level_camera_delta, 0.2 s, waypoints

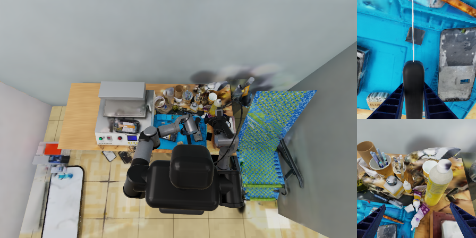R 244 1047 370, -10 57 82, 99 0 12, 103. L 67 1245 261, 0 100 1, 99 0 16, 30. Camera 1288, -1 95 30, 100 1 0

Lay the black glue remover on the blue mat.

L492499490500495500489
